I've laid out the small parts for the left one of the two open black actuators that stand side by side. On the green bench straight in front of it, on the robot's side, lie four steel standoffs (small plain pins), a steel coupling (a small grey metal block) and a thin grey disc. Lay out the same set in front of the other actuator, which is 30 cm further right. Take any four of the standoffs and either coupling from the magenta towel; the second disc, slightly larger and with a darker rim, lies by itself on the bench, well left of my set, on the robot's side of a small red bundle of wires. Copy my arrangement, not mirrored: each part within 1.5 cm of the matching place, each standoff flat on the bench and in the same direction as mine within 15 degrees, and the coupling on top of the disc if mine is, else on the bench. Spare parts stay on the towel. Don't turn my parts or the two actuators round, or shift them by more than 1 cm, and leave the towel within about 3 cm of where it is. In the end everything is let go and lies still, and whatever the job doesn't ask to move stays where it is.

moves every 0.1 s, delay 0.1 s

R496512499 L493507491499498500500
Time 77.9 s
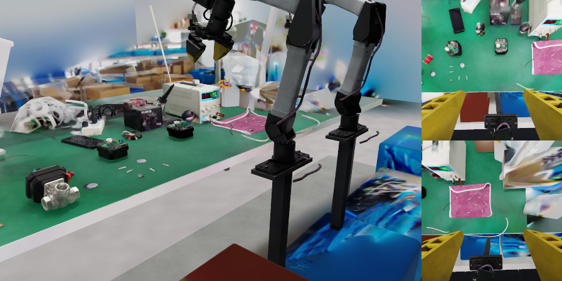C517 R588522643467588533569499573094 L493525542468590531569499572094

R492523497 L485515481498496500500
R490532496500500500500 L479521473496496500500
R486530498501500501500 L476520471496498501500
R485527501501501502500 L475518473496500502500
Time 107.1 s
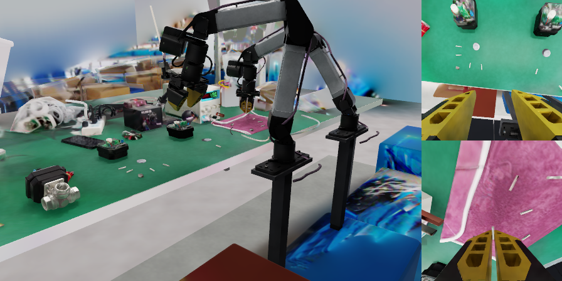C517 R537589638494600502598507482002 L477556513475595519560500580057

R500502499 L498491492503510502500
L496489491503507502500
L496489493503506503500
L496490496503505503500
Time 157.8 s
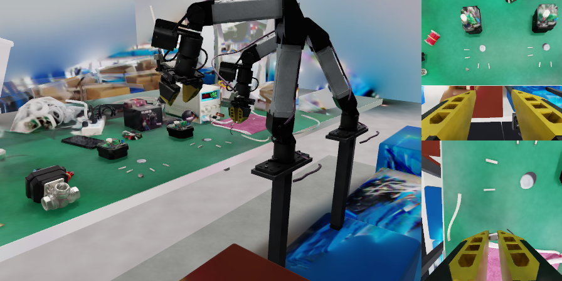C517 R522585579485597481417498556012 L474551505475593525568498574057

R485506471500503497500
R483506471500504497500
R475507466500504498500
R482507474500503498500
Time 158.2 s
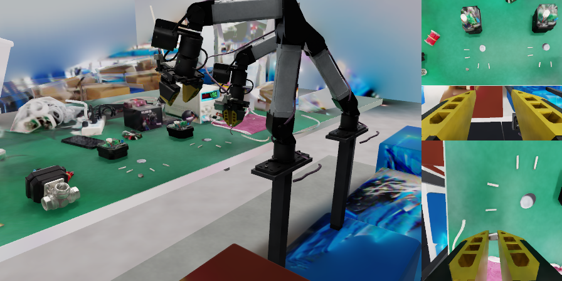C517 R516586570485597481419499558012 L474551505475593525568498574057

R485508471500503498500
R483509470500503498500
R476510464500504499500
R483510473500503499500
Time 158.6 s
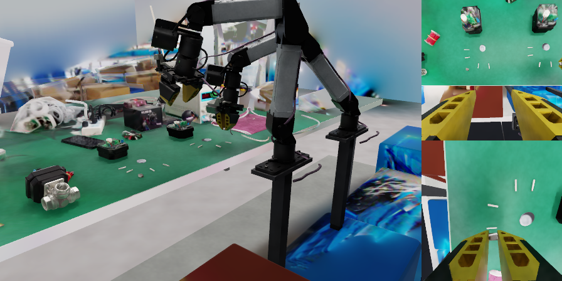C517 R511586562484597481420499560012 L474551505475593525568498574057

R486512472500503498500
R486513474501503498500
R480514472501503500500
R487514480
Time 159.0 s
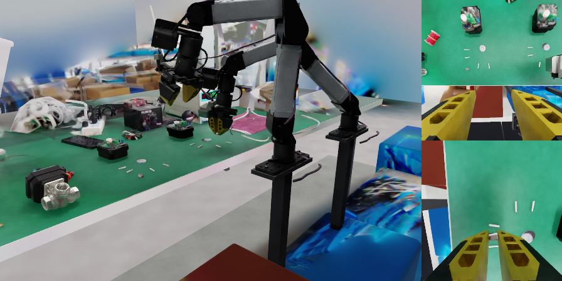C517 R503588551482596481422498562012 L474551505475593525568498574057

R493516482501502498500
R494516486500503498500
R493517488500503498500
R494516489
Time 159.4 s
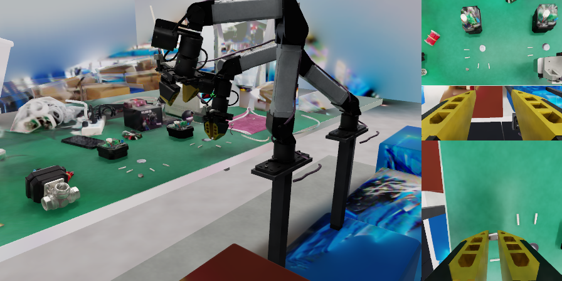C517 R500591547482596481423498564012 L474551505475593525568498574057

R496515490500502498500
R498515492
R499515493501502498500
R498515494
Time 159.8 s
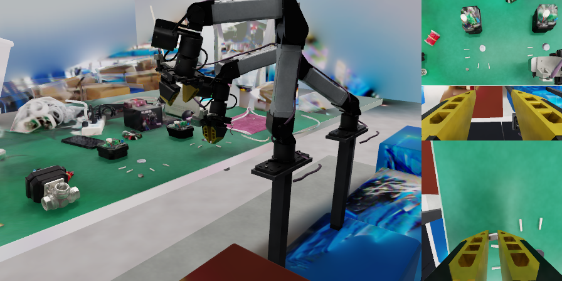C517 R499594545482597481425499566012 L474551505475593525568498574057

R497516493501501498500
R497516493
R497513494
R499510494
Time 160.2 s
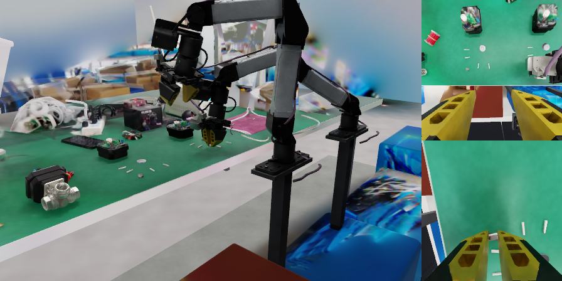C517 R499597545483597482427500568012 L474551505475593525568498574057

R499508494
R499508494
R499508495
R499508495
R500507496
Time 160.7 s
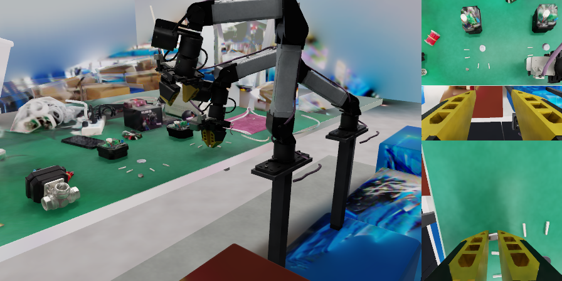C517 R498597544483597482427500568012 L474551505475593525568498574057

R501505497
hold
hold
hold
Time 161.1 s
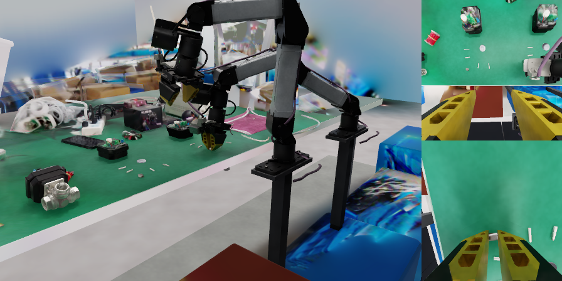C517 R499599543484597482426500567012 L474551505475593525568498574057

hold
hold
hold
R500500501500500499521
R500500501500500499521
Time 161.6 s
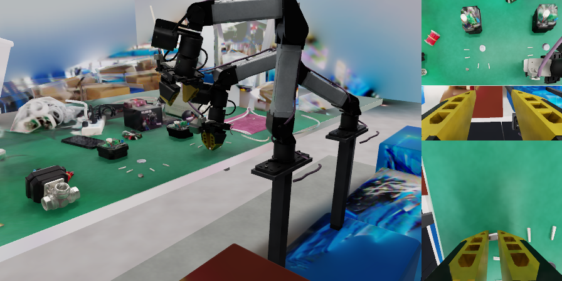C517 R498599543484597482426500567012 L474551505475593525568498574057

R500500501500500500513
R502501501
R502501501
hold
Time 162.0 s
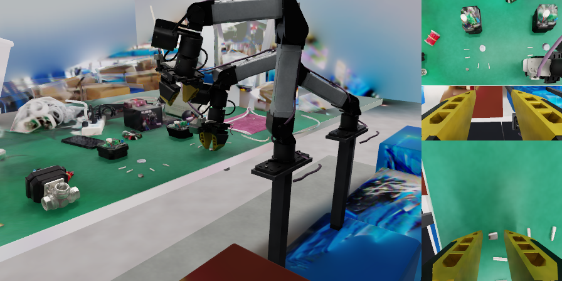C517 R498599543484597483426500567033 L474551505475593525568498574057

R501488502499501502500
R502478503499501503500
R504468505499501504500
R504459505498501505500
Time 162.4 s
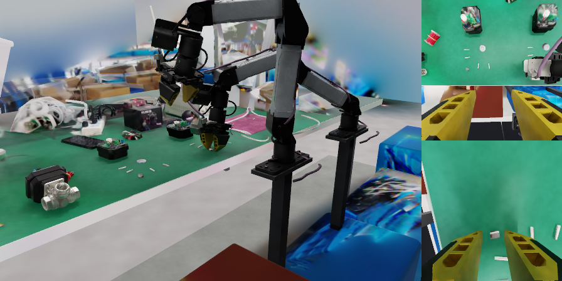C517 R500599543485597483426501567033 L474551505475593525568498574057

R506448505498501506500
R508441506498501506500
R518438508498501505500
R528438510499501503500
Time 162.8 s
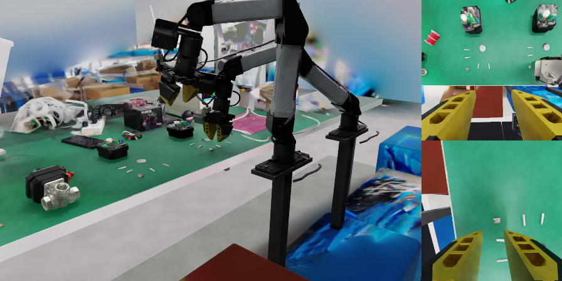C517 R502589544482597482426499567033 L474551505475593525568498574057

R537441511
R538443509
R527459507
R514474503
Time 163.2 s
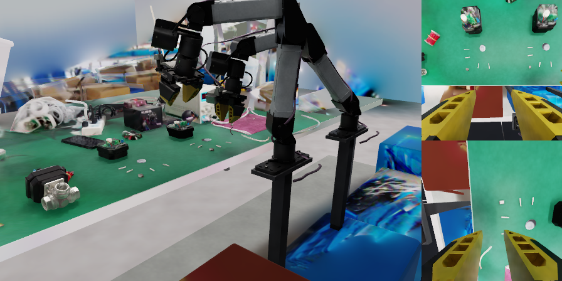C517 R513573547481597482426499567033 L474551505475593525568498574057

R505488502
R504494501
R504494501
R504494501
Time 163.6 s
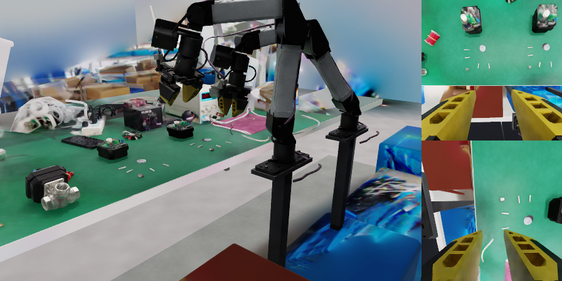C517 R514570547480596481426498568033 L474551505475593525568498574057

R503494501
R502493501
R500492500
R500493500
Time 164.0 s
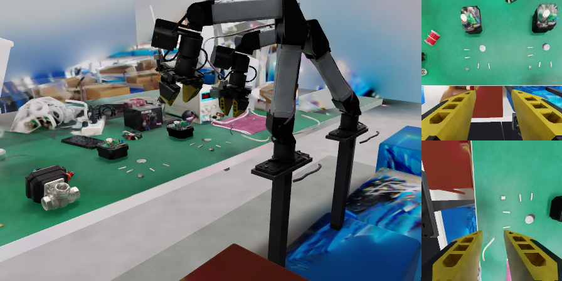C517 R515570548482597482427499568033 L474551505475593525568498574057

R499495500
R499498500
hold
hold
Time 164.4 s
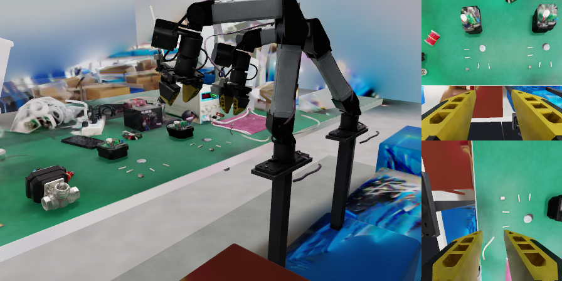C517 R515569548480596481427498568033 L474551505475593525568498574057

hold
hold
hold
hold
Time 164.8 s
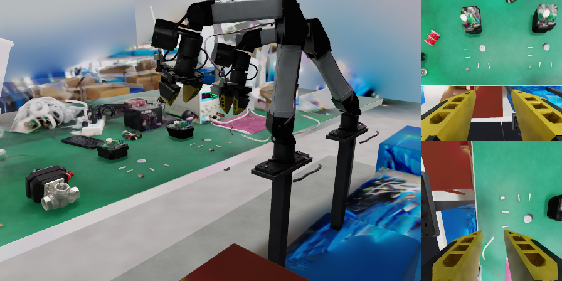C517 R515569548480596482427498568033 L474551505475593525568498574057

hold
hold
hold
hold
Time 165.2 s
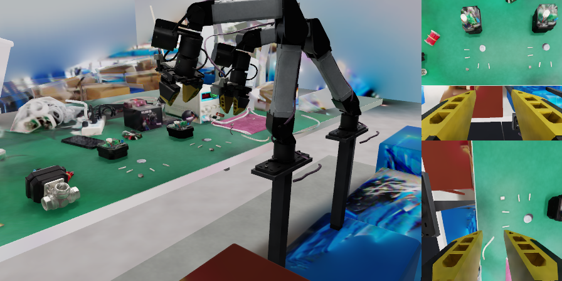C517 R515569548480596482427498568033 L474551505475593525568498574057

hold
hold
hold
hold
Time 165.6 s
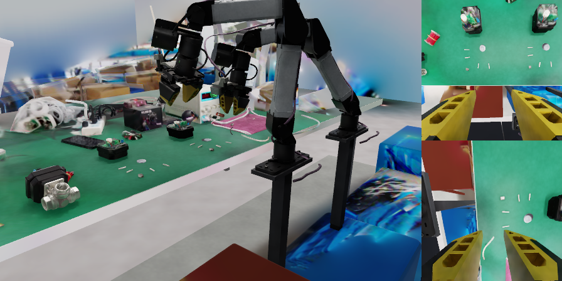C517 R515569548480596482427498568033 L474551505475593525568498574057

done
